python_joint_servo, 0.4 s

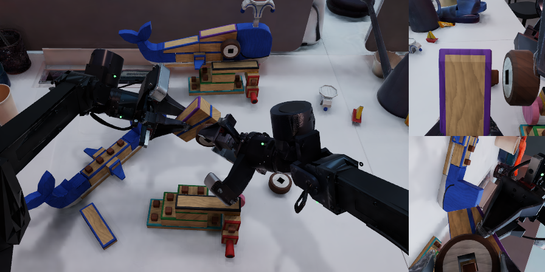R joints 26 99 67 5 -25 -122, 426 -14 191, 52 74 -42, -2 50 87, 51. L joints -12 134 120 -42 69 59, 488 37 183, -1 -96 -28, -100 2 -4, 31. Camera 6 2 707, 64 0 -77, 1 -100 1
right.servo_j([0.447, 1.728, 1.174, 0.093, -0.439, -2.122])
right.gripper.move(0.051)
left.servo_j([-0.202, 2.338, 2.100, -0.733, 1.208, 1.030])
left.gripper.move(0.031)

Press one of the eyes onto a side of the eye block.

right.servo_j([0.438, 1.745, 1.201, 0.079, -0.447, -2.128])
right.gripper.move(0.039)
left.servo_j([-0.202, 2.338, 2.097, -0.729, 1.211, 1.030])
left.gripper.move(0.019)
